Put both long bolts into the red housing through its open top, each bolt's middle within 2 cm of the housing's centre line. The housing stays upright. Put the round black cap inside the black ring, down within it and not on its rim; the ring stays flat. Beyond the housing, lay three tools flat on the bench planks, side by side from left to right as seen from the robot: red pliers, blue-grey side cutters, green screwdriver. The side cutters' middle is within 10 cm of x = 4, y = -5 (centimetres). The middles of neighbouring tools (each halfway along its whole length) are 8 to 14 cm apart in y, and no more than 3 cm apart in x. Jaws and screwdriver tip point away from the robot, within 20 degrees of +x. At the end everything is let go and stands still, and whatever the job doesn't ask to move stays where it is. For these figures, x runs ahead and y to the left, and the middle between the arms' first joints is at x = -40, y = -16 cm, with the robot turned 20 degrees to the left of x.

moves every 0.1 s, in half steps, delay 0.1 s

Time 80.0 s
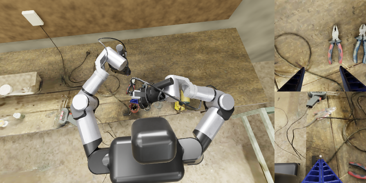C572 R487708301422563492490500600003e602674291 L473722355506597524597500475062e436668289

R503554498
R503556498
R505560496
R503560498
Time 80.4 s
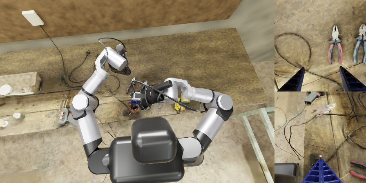C572 R487718301422562493491500600003e603679290 L473722355506597524597500475062e436668289

R502560496
R502558496
R505558496
R505558496
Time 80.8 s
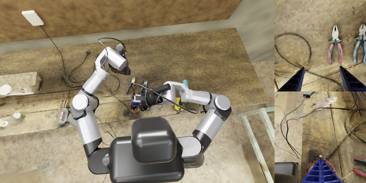C572 R487729301422563493490500600003e604684289 L473722355506597524597500475062e436668289

R503558498
R503558498
R503552498
R503548498
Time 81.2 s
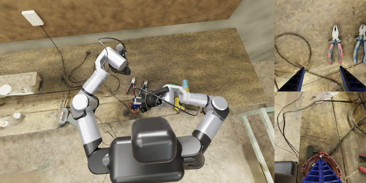C572 R488740301422563492490500600003e604690288 L473722355506597524597500475062e436668289

R502536499
R503526498
R502512499498500501514
R502506499500500500508
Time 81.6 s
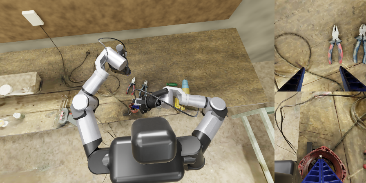C572 R488747301422563492490500600005e604693287 L473722355506597524597500475062e436668289

hold
hold
hold
hold
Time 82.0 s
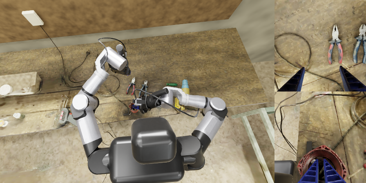C572 R488747301422563492490500600011e604693287 L473722355506597524597500475062e436668289

hold
R508476501
R514454502
R518426507
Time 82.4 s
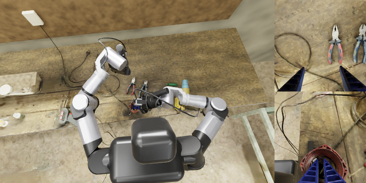C572 R490745301423563492490501600011e605691287 L473722355506597524597500475062e436668289

R521414504
R512412506
R505422504
R501442502501500502533
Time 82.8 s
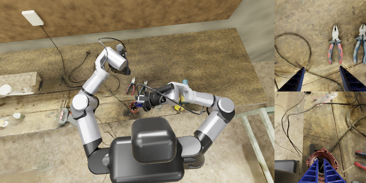C572 R493729301423563492490501600011e608683286 L473722355506597524597500475062e436668289

R500462503501500502533
R500482500500500500520
R500492503
hold
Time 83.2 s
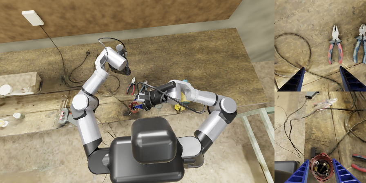C572 R493722301422562492490500600043e608680286 L473722355506597524597500475062e436668289

hold
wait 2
R508510514502502496500e498498501
R532542553507506482500e494492505
R571584602512510463500e487486510
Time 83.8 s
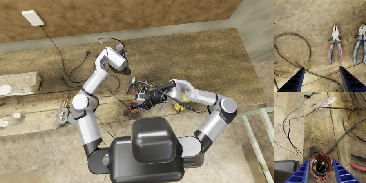C572 R494724304424565494491499600043e607679287 L473722355506597524597500475062e436668289

R614610639516516448500e481482514
R659618656516518435500e479478516
R698606651514520429500e476474515
R721578635512520429500e478474514
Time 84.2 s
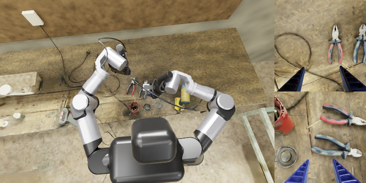C572 R521745332455589509499490599043e604675289 L473722355506597524597500475062e436668289

R718546607507520432500e481476512
R679520576505516446500e483480510
R612504543503510468500e489488506
R548500517500504487500e495496504
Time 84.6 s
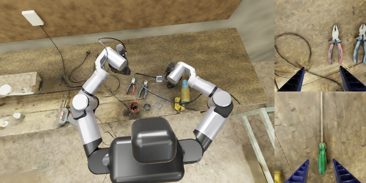C572 R560754351497599517505483598043e601671291 L473722355506597524597500475062e436668289

R510500503
hold
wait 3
R500522500
R498542504
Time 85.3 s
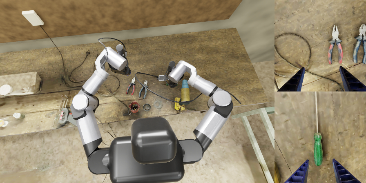C572 R563754353500599517505483598043e600671292 L473722355506597524597500475062e436668289

R500564503
R499570506499502498500
R502562503499502498486
R502548503499502498486
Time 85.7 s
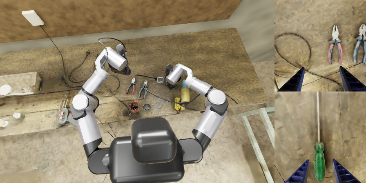C572 R562765354500599517505483598040e598676293 L473722355506597524597500475062e436668289

R504530502500502500491
R501520502
R503510500500500500470
R503506500499500498471
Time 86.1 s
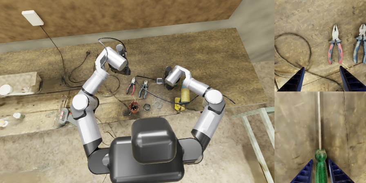C572 R562771354500599517506483598024e597679294 L473722355506597524597500475062e436668289

R502504499500500500482
R502504499500500500483
R502504499500500500483
R502480499
R502458499
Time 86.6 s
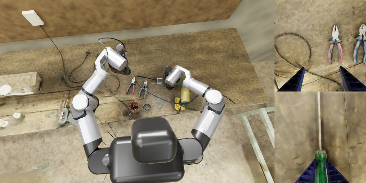C572 R563771354501599516506484598018e597678294 L473722355506597524597500475062e436668289

R500436503
R496428505
R496444505
R496462505
